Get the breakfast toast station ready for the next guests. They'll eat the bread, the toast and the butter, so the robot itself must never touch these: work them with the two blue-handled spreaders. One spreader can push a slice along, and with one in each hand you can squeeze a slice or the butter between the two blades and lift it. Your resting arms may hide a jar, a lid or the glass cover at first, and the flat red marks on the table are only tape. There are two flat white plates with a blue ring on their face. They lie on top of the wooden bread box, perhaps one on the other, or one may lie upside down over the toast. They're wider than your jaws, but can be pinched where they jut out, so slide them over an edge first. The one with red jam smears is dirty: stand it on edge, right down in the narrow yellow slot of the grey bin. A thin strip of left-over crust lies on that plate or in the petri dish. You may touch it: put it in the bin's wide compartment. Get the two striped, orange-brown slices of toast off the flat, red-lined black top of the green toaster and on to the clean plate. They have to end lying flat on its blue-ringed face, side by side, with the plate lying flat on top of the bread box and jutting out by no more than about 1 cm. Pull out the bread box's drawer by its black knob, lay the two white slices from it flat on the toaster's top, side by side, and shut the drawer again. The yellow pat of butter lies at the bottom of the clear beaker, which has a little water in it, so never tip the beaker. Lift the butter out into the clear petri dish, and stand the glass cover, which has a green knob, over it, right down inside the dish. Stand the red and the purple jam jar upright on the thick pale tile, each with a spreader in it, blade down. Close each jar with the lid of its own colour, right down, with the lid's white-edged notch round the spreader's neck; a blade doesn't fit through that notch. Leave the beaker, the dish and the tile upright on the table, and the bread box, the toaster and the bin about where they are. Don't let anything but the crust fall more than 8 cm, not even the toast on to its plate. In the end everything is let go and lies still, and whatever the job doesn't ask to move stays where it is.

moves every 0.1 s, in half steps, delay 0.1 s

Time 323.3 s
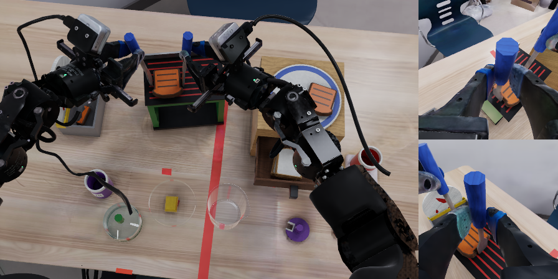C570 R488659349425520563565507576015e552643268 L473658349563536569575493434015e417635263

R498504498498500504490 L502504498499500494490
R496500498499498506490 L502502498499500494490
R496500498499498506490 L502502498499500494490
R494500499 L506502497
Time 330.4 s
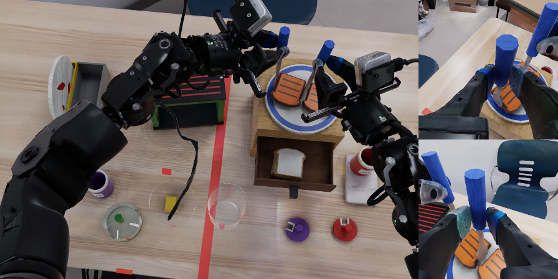C570 R543655343458518589591508541014e575640243 L532655347587535534539492408014e451635288

R508508499 L491508507
R504506500 L495506505
R504504500 L496504502
hold
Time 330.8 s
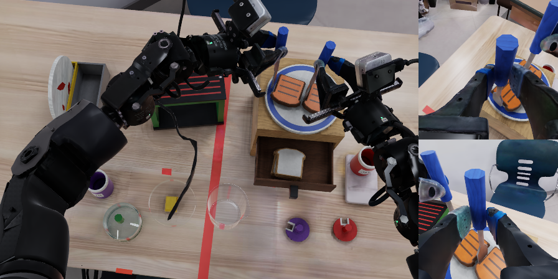C570 R543656342458519589591507541014e576639243 L532656348587536534539492408014e451635288

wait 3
R500490500 L498490500
R500482500 L498482502
R502466500 L500462502
R502454502 L502450500
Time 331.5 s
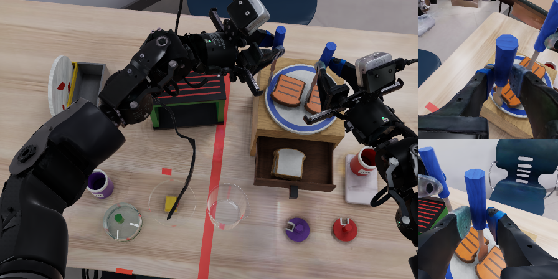C570 R544655342459522588591507541015e577638242 L531655348586539534540492409014e450635288

R503450477506500501490 L501448476503500494490
R504450451510500501490 L500454450505498489490
R501472460506500501490 L503474453501502490490
R495490456506494501490 L500496448499498490490
